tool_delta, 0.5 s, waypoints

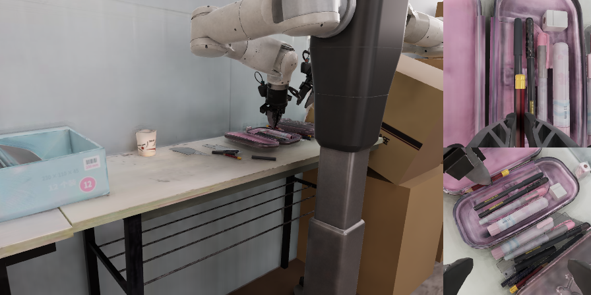R 320 173 1302, -46 89 -7, -14 0 99, 82. L 198 246 1232, 3 93 35, 75 -25 60, 6. Camera 315, 0 26 97, 100 -1 0

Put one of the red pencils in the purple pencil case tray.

R500500500 L491505538500500500513
